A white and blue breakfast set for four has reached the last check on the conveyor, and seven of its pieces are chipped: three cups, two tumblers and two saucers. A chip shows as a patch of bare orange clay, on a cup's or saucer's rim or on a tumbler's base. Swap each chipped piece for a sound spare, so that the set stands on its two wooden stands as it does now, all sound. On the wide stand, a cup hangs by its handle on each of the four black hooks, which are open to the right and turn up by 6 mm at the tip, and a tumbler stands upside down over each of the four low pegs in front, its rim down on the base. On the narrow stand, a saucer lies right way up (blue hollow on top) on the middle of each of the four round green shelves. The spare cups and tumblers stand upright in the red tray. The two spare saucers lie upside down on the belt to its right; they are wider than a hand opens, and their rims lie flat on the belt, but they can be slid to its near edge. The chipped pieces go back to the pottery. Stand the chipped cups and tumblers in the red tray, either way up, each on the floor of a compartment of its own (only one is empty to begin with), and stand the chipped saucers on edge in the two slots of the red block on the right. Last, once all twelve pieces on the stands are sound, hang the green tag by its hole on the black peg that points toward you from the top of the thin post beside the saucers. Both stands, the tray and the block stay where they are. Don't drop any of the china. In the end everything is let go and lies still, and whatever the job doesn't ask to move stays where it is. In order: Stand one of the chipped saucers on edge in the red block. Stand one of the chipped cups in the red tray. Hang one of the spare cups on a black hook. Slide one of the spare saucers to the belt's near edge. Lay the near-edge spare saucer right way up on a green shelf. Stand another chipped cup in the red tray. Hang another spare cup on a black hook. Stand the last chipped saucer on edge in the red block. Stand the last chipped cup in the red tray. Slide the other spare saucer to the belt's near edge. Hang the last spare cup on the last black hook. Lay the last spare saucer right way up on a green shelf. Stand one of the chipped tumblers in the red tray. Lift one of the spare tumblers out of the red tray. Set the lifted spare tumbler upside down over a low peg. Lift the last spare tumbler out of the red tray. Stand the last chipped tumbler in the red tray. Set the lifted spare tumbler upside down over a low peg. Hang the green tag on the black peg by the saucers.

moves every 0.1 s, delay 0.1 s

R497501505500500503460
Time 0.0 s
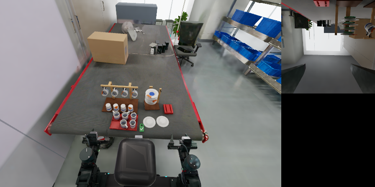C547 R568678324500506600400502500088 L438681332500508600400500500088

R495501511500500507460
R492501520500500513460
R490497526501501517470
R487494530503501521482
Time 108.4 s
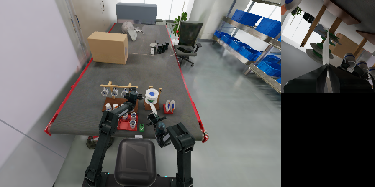C547 R536699379490509599408536488003 L492697430506539592400500506069

R502499501493506564498 L500488478500500500494
R502499500493506564498 L499485476501500499494
R501500500493506563498 L494497479496499500500
R501500500493506563498 L490509482491499500500
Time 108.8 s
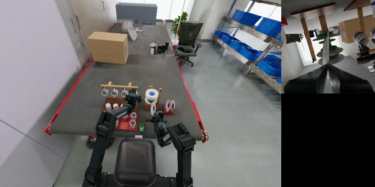C547 R535699379491509599405468494003 L491694422507540591400500507064

R501499501494506561498 L487521480485499501500
R502500501494505559498 L487528477482499501500
R502500501496504541498 L490520483487499501500
R502500500496504540498 L491519484488500500500
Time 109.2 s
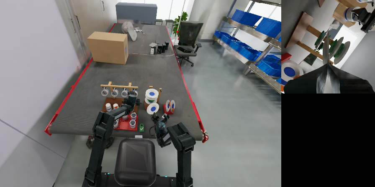C547 R535699379491509599456410504003 L487703413504558582400500505064

R501500500495504541498 L492517484488500500500
R501501500496504538498 L493516485488500500500
R502502504497502522498 L493515488490500501500
R502502507499501509498 L495512492493500500500
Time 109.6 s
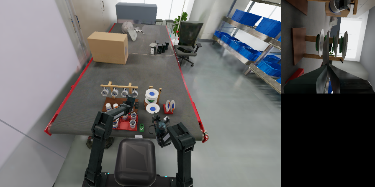C547 R535699379491509599498400508003 L484710408504569572400499506064

R502501509 L496510495495500500500
R502502508 L497509497496500500500
R502501506 L498509498497500500500
R502502506 L499509500
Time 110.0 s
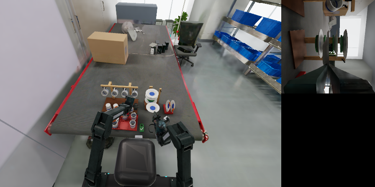C547 R535699382491508599500400508003 L483712406503572569400499505064

R502502507 L500508502
R502503507500501499498 L500509504
R502503507 L500508504499500500500
R502502506 L500505504
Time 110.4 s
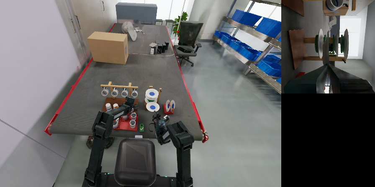C547 R535700384491508599500400508003 L483716406503573568400499505064

R502500504 L499502503
R503501502 L499502501
R502501501
R502501501
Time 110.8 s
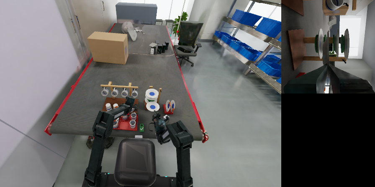C547 R535700384491507599500400508003 L483716407503573568400500505064

hold
hold
hold
hold
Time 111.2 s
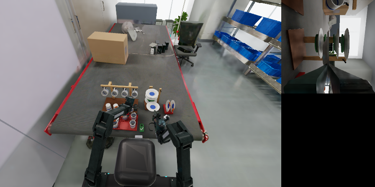C547 R536700385491508599500400508003 L483716407503574568400500505064

hold
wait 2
R499500507503500500498
R499500514505500500498
R498499520505500500498
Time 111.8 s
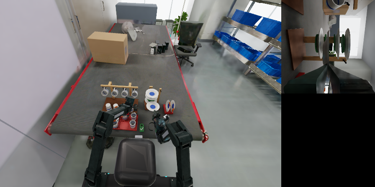C547 R536701386492506599499400506003 L482716407503574568400500505064

R497496523506499500498
R496496523504499500498
R497498522503499500498
R497499522
